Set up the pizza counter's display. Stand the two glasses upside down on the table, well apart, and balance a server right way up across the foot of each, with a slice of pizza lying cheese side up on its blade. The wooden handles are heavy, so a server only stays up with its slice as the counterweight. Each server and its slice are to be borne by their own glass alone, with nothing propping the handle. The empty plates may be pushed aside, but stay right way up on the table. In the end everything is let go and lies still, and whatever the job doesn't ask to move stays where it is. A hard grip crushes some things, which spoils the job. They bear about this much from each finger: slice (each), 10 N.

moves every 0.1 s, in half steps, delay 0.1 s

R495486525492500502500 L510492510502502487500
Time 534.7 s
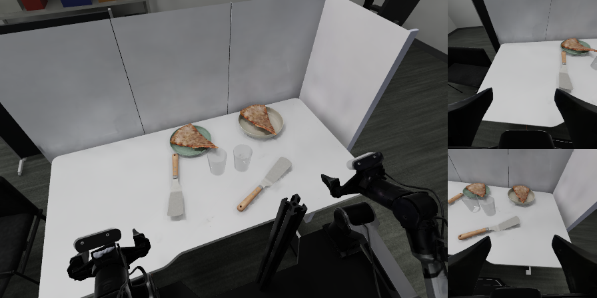C548 R576647364470547583591489540101 L430650312461555574591510541100

R489474551483502503500 L520482521505502475500
R488468557483502503500 L523478523506502470500
R481468567486502503500 L528474526508502467500
R474474574487502501500 L531472529508502467500
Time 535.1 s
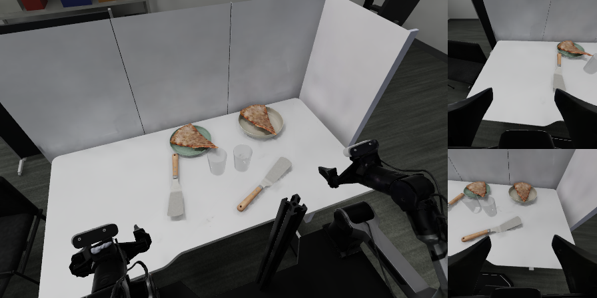C548 R575644370469554578591494541101 L431648314467558574591500541100

R469476578487502501500 L533472530508502464500
R459484578488500499500 L535470531508502464500
R450490577489498498500 L536468532508502464500
R447494575489498498500 L533466533508502464500
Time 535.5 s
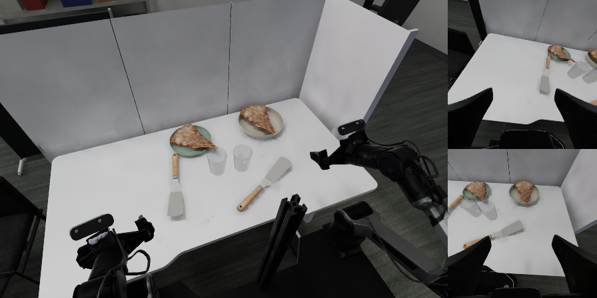C548 R569642381468561572591498542101 L436645318478562575590483541100

R445500574492500497500 L535466534506502463500
R440506570493498495500 L532464534506500463500
R433512566492496497500 L532464534505500465500
R432518560495494497500 L533464537505500465500
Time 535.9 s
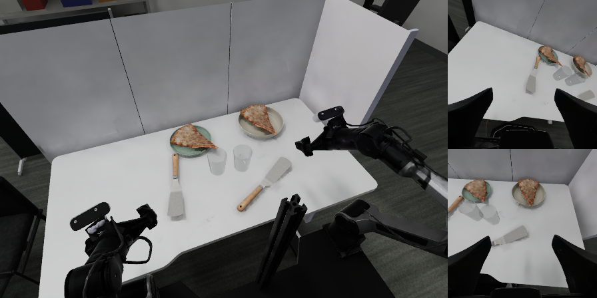C548 R560643391468567567590499543101 L440640323489564576585466541100

R428522555495494497500 L533464537506500463500
R428524552495492497500 L533464537506498463500
R427528547495492497500 L533462537503498463500
R425532543495492497500 L531462536503498463500
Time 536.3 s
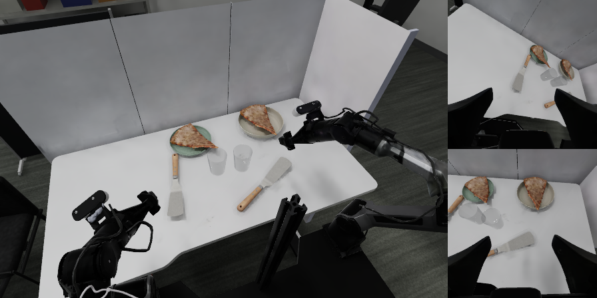C548 R549648400468571563589500546101 L444636328501564577576450541100

R424536537495492497500 L530462537503498463500
R424540533497492498500 L530464537502498462500
R423544527497492498500 L529464539502498462500
R424546526497490498500 L529464539500498464500
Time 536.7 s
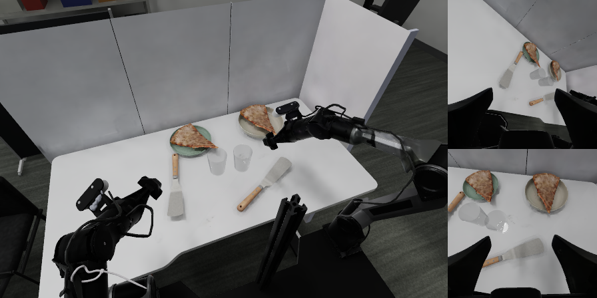C548 R539655404467575558587500549101 L448632332510564576566438543100

R426548520495490497500 L527464538499500463500
R425552517495490497500 L528466536498502464500
R426554513495490497500 L530466535496502466500
R427556508497490498500 L530466535496500466500
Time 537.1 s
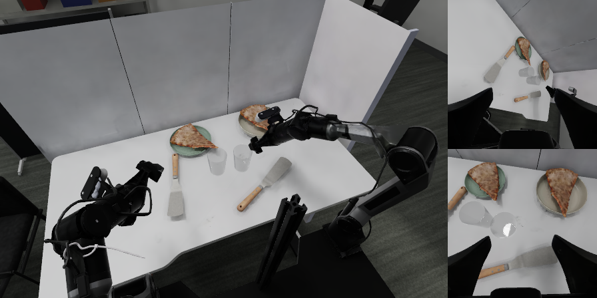C548 R526665407466578552584500554101 L451627339522561576550426545100

R428558502497490498500 L528468536495498465500
R430560500497490498500 L527466538496498463500
R451540501498492499500 L530462545497496459500
R472520502 L533456551495496453500
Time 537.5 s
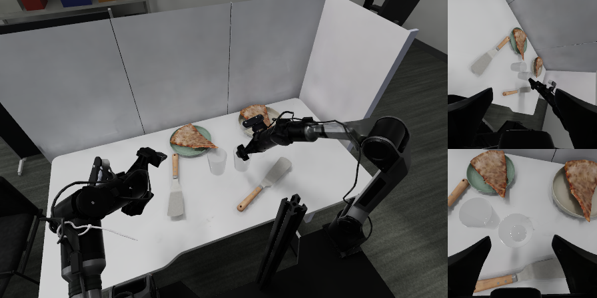C548 R515675407466581548582501558101 L455624344532559574535420549100

R488504504 L534454557492496448500
R492500504 L533454561490496447500
R492500504 L533454561489496449500
R493500503 L534456560488496451500
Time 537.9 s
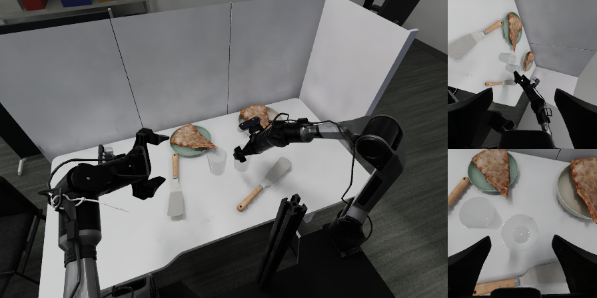C548 R514676407465581548581501558101 L459618353544553572512417554100

R495500504 L525468541492496466500
L522470539494496467500
L518472537493498468500
L520470538493498468500
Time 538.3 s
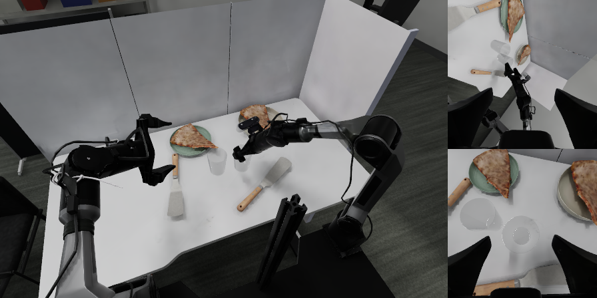C548 R513676407464580548581501559101 L461615360553549570494420560100

L515474527496500478500
L514480522496500481500
L513482521498500482500
L515480520498500482500
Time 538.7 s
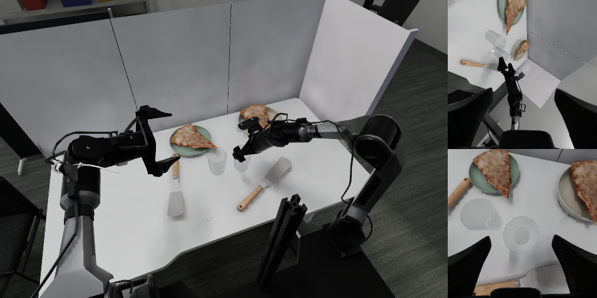C548 R513676407464580548581501559101 L463613365557545569483424563100

L514482522497500483500
L513482521497500483500
L511482520497500483500
L511482520497500483500
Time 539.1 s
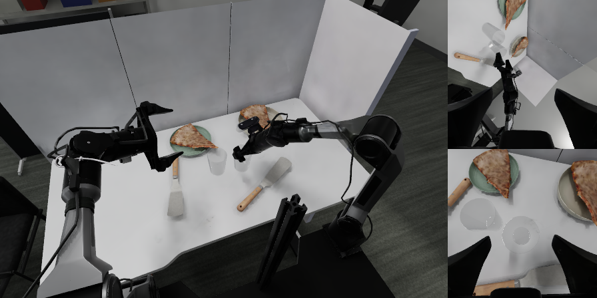C548 R513676407464580548581501559101 L464612368560542568477428565100

L510484514498500489500
L509486508500502493500
L508490503
L508490503
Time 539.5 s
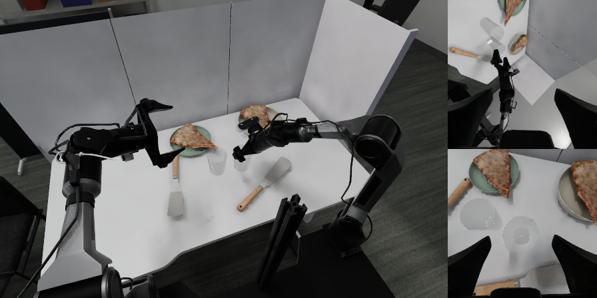C548 R513676407464580548581501559101 L464612369561541568473430566100

L508492503
L506492502
L506494502
L504494501
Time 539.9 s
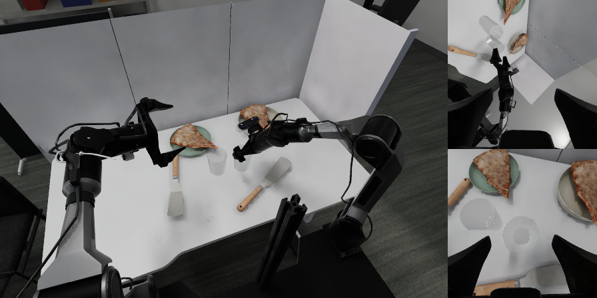C548 R513676407464580548581501559101 L464611370562540568473430566100

L503498499
hold
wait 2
R497520505
R493534507
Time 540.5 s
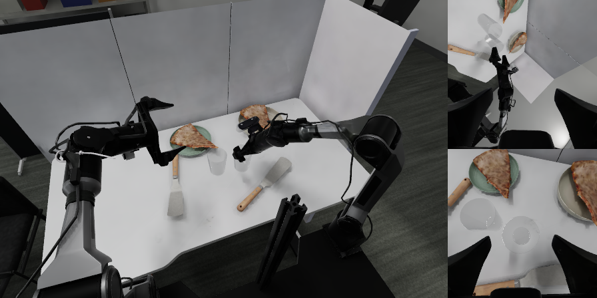C548 R513676407464580548581500559101 L465610370562539568473430566100

R492542509500502500500
R494542508
R498538506
R501532503
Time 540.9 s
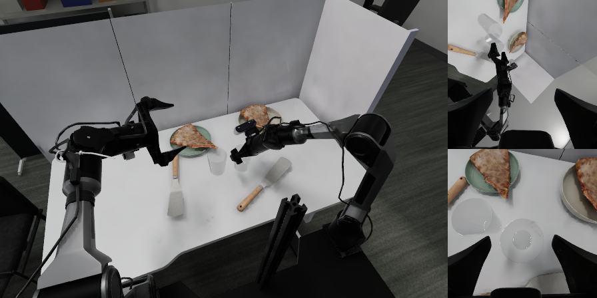C548 R511681409464580549581500559101 L465610370563539568473430566100

R502528501
R503524502
R504524501
R504524501
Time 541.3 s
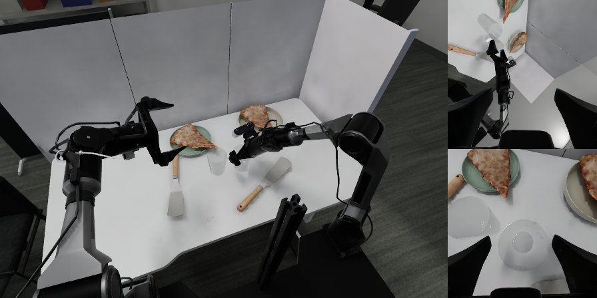C548 R509685410464580549581500559101 L465610370563539568473430566100

R504522501
R507518500
R508512498
R509508497
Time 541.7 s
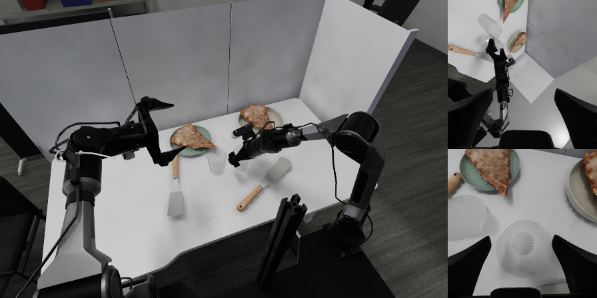C548 R509687411464580549581500559101 L465610370563539568473430566100

R509508497
R509508497
R509508497
R508506498
R506504499
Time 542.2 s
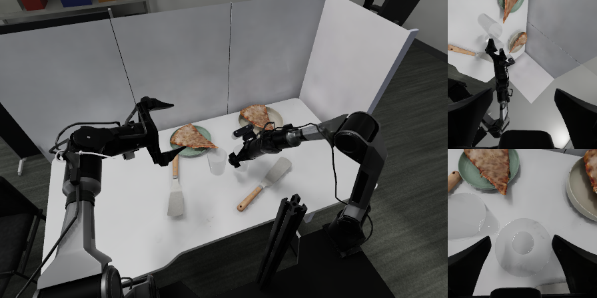C548 R509688410464580548581500559101 L465610370563539568473430566100

hold
hold
hold
hold
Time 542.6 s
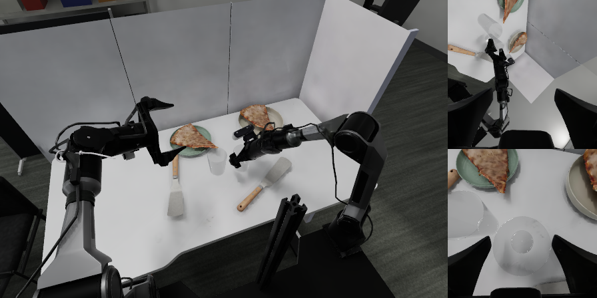C548 R510688410465580548581500559101 L465610370563539568473430566100

R500500500500500500494
R500500500500500500494
R500498500500500500489
R500500500500500500489
R500500500500500500489
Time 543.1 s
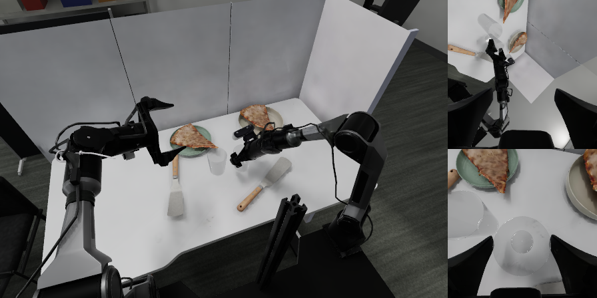C548 R510688410465580548581500559089 L465610370563539567473430566100

R500500500500500500489
R500500500500500500489
R500500500500500500489
R500500500500500500489
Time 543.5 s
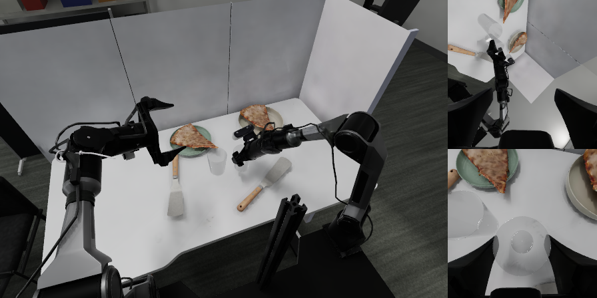C548 R510688410465580548581500559073 L465610370563539567473430566100

R500500500500500500489
R500500500500500500494
R500500500500500500494
R504470501499504502494
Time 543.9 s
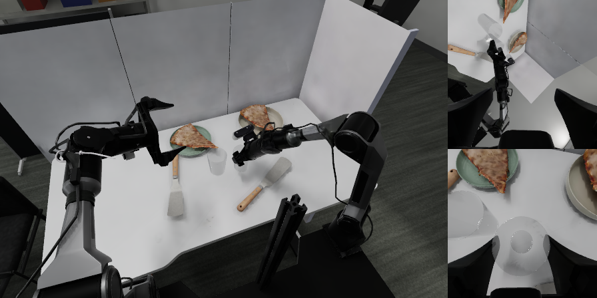C548 R510688410465580548581500559071 L465610370563539567473430566100

R506442502498508503504
R509430497492514509500
R507430493487520515500
R509442487481528521500
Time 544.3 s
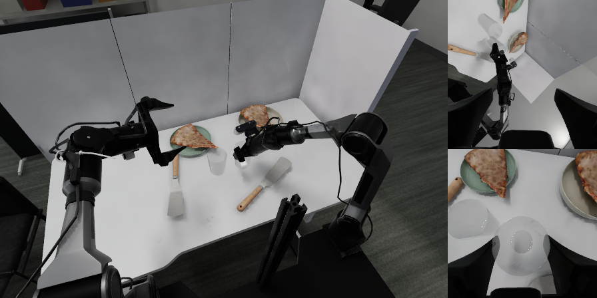C548 R511681410465581548584504555071 L465610370563539567473430566100

R510450485477532523500
R510454482475534526500
R509454480474534528500
R506452477473534530500
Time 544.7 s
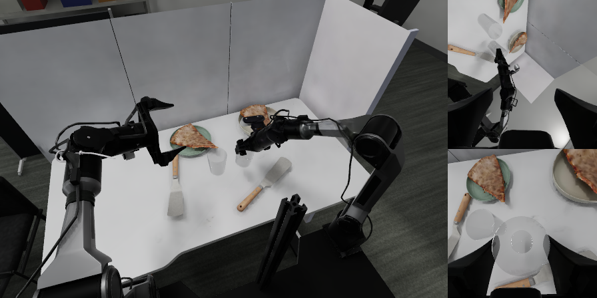C548 R513674408463582544590520539071 L465610370563539567473430566100

R504452473471534531500
R500452471470532533500
R499450470470532533500
R495450468469530535500
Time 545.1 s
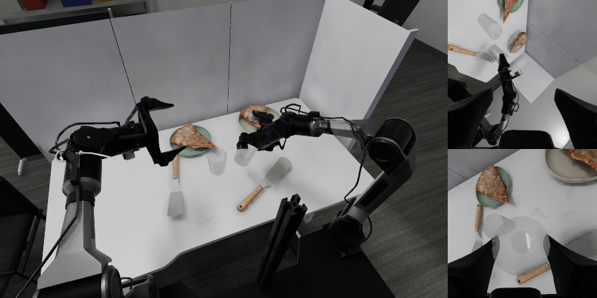C548 R515667405457582539590539517071 L465610370563539567473430566100

R495450465467528533500
R494446462466526535500
R491444460466524535500
R489440459466522535500
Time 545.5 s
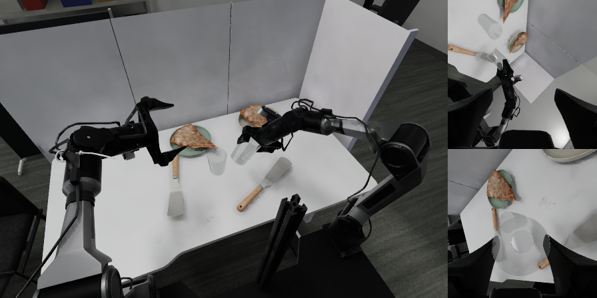C548 R514660400449579534583556496072 L465610370563539567473430566100

R488440458465520537500
R487434455465518537500
R484430455466518540500
R482426456466516540500
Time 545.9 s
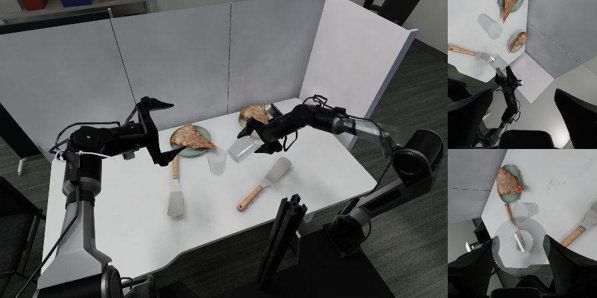C548 R513652395439574528571567478072 L465610370563539567473430566100

R479422459466514540500
R467420467466510540500
R454414476467508541500
R461430486477506530500
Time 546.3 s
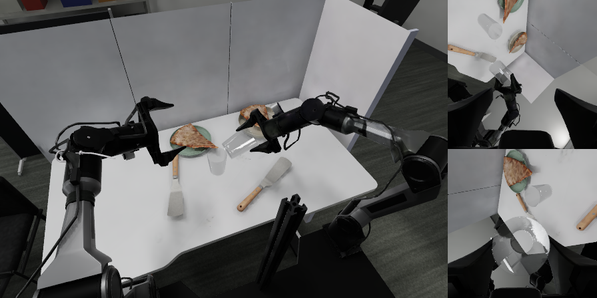C548 R511642390427565521554574459072 L465610370563539567473430566100

R453436495476504527500 L511508515
R442440499475502526500 L524518529
R437440500475500526500 L528522536
R431438501475500526500 L528524541
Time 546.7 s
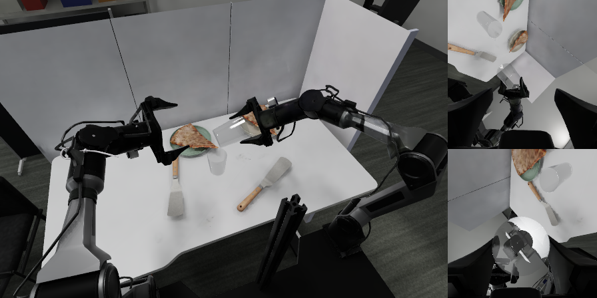C548 R503631390417554517538575446072 L468612372564539567474430566100

R430438500475500526500 L526524540
R432442500474498524500 L526522537
R451456498480498518500 L516516526
R471472492488496511500 L519516525
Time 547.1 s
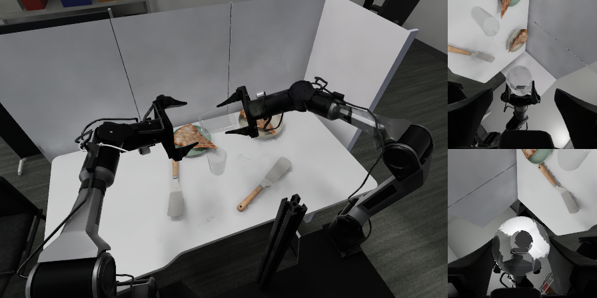C548 R493623393412545513527572437072 L472615378564539567473430566100

R485484487493496507500 L521514526
R489488488497496505500 L521514529
R491490489498496503500 L515512525
R491490489 L513506521
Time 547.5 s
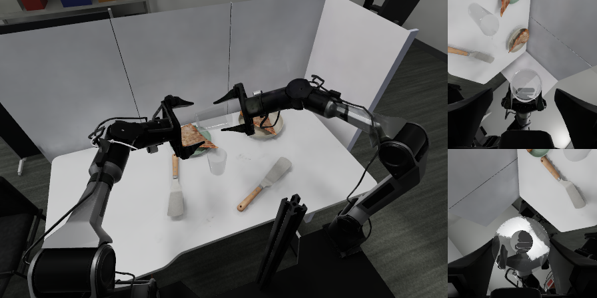C548 R491621393411543512525571434072 L476618381564539566473431567100

R492490490 L511500520503496502500
R494492491 L510500517
R497494493 L510498517
R498498496 L509500516
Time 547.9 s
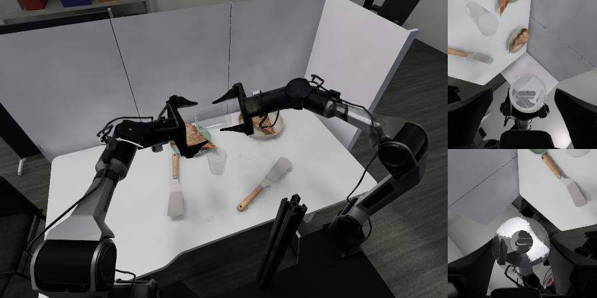C548 R491620392410542511525571434072 L478620384563540566473431567100

L509498516
L505496513503496502494
L502494508503496502494
L498492506503498502489
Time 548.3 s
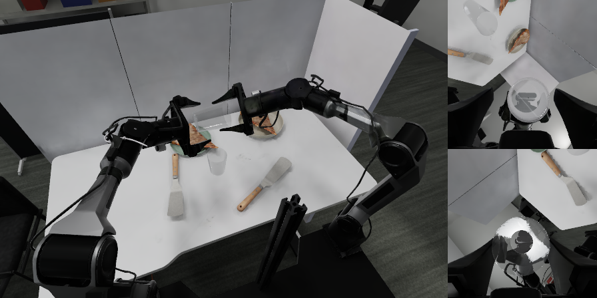C548 R490620392410542510525571434072 L480621385563540567473431567097

L497492505503498502489
L498492503503498502489
L498494503502498501489
L498494503502498501489
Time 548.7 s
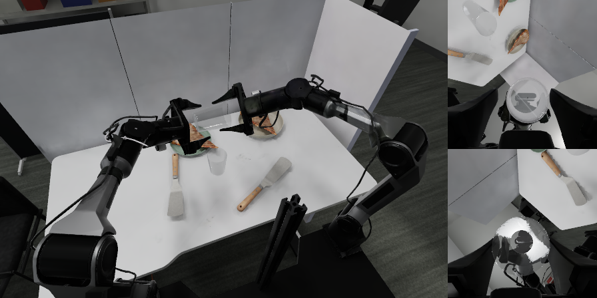C548 R490620392410542510525571434072 L480621386563540567473430566081

L501494503502500501489
L502498501502500501489
L500500500500500500489
L500502500500500500489
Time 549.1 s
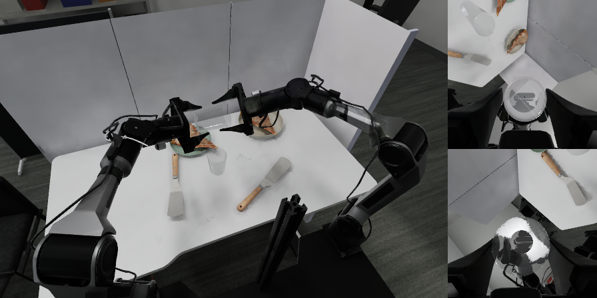C548 R490620392410542510525571434072 L480620386562540568473430566067

L500502500500500500489
L501502498500500500489
L501502498500500500494
L501502498498500499494
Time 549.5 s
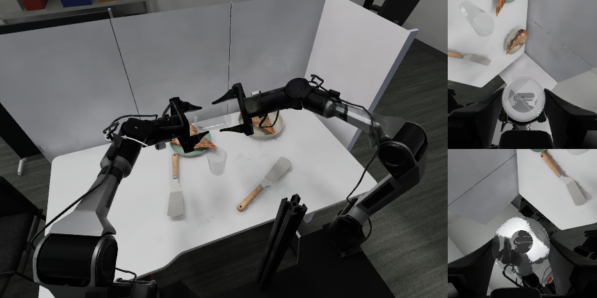C548 R490620391410542510526571434072 L480620386562539568473429565061

L501502498498500499494
L501502498500500500505
hold
hold
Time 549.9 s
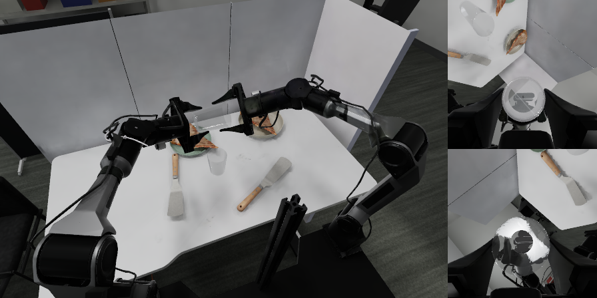C548 R490620391410542510526571434072 L480620386562539568473429565061

R500498500500500500529
R500498500500500500529
R500498500500500500519
hold
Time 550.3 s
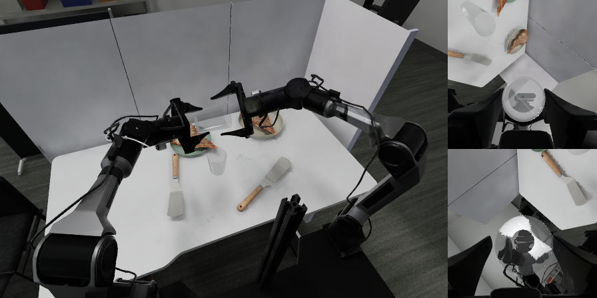C548 R490620392410542510526571434098 L480621386562540568473430566061

L497496501
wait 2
R526490498 L489528498495500511500
R549478495 L481556496488500521500
R563470492502500501500 L475574495485500526500
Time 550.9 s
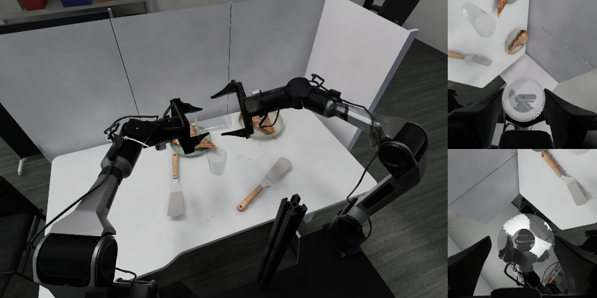C548 R491619391410542510525571434100 L479622386561541568475429566061

R565484493502498497500 L468586490481500531500
R562498498503500492500 L463598487479502534500
R552510499501498488500 L466584486482500529500
R534536499505496479500 L462582484481500531500
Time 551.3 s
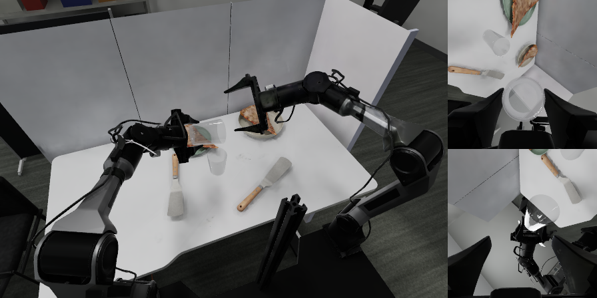C548 R500614391409541510525572435100 L476632385554554564485431571061

R519556504505494472500 L456582482480500533500
R511558505506494473500 L459574486482500529500
R503570507507494468500 L455576481481500531500
R495578507509492465500 L449578479480500533500
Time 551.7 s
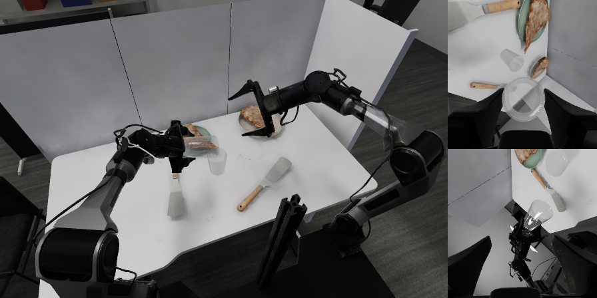C548 R504621391415553509537570438100 L470644382543568559498436577061

R494570508510492468500 L453568480482498529500
R497572512513492467500 L448568477481500531500
R497576515514490466500 L442570475482500534500
R498564513513492470500 L449560479482500529500
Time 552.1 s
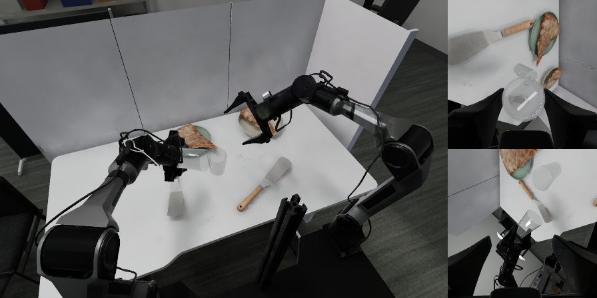C548 R503633391426566508552565445100 L463654379532579553508442581061

R499566516516492470500 L444560476483500532500
R499568516518490466500 L436560473482500536500
R499554516516492472500 L445550477485500529500
R498556521519490472500 L439552476483500532500
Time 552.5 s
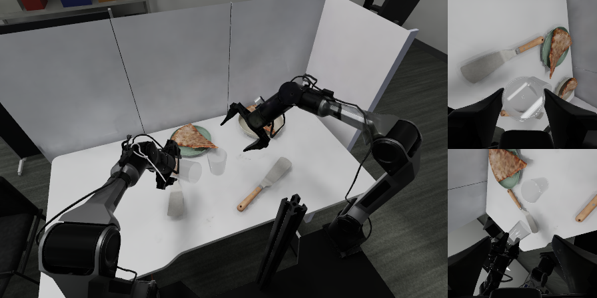C548 R502642392436576509564560452100 L457661376520586547517449584061

R498560521521488469500 L431552473482502536500
R498548518519492476500 L444544476485500529500
R498552521521490473500 L436542473485502533500
R498554525525488471500 L427542472484502538500
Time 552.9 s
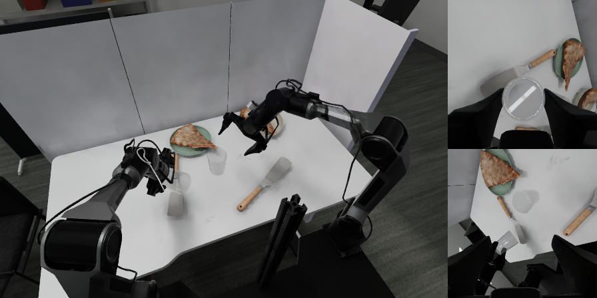C548 R502652394449585513577551463100 L448668372504591541528460587061

R494560527530484467500 L417542470483504546500
R492560529532482464500 L410540468483506549500
R490554529534480465500 L411534471483508549500
R490550529534478468500 L412528474485508548500
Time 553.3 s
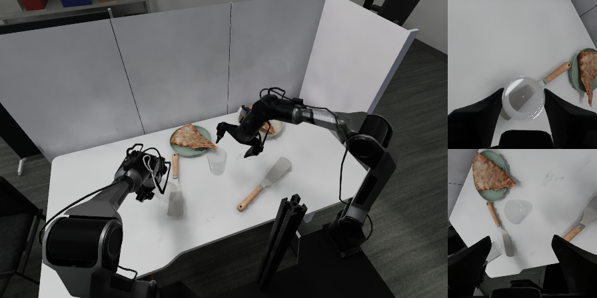C548 R500661397464591521589540477100 L437673368485592535539473588061

R485544529536478469500 L416522477487508547500
R482540529536476472500 L420520479487510547500
R476534527538476473500 L431522484489508541500
R475532526537474474500 L442526489491508535500
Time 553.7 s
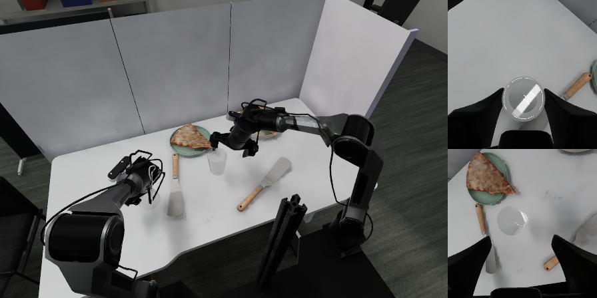C548 R498668399476592532596528494100 L427676366467589532549487586061

R470526523536474476500 L458532493495506525500
R472522520531476480500 L472534495496502517500
R474516516527480485500 L481532496499500509500
R478510514522484489500 L487526498
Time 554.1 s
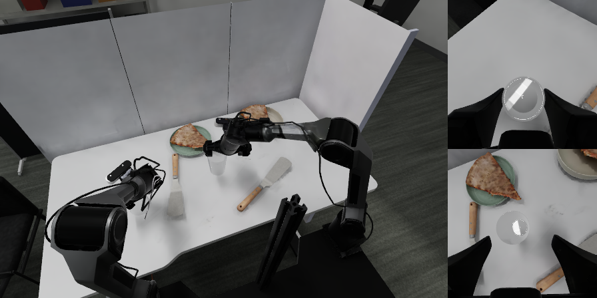C548 R493673402483587546598512514100 L421681365456584531554498584061

R480508511518486491500 L489522498
R480506508517488492500 L491520496
R480506508517488492500 L491518496
R480506508516488491500 L491518496
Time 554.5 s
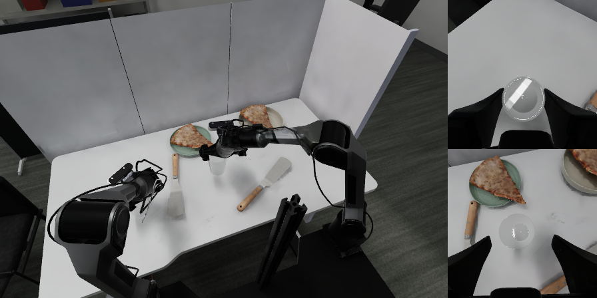C548 R490675403484583553597505522100 L421684365455584532555497584061

R486504507513490495500 L491516496
R491502506509494497500 L489512495
R497500505506496499500 L490512493
R499502504 L493512493
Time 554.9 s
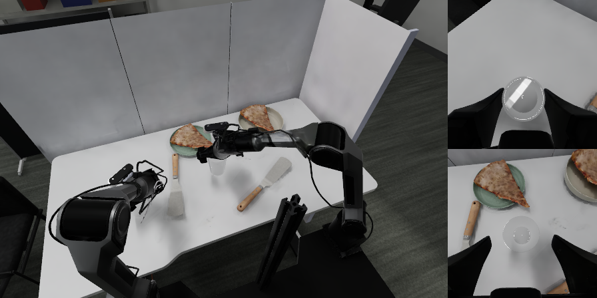C548 R488675403484581557597501526100 L421685365455583533555497583061

R499504504 L493512493
R499504504 L491512492496498502539
R502504504 L493510493496498502539
R503504502 L495506494497500501528
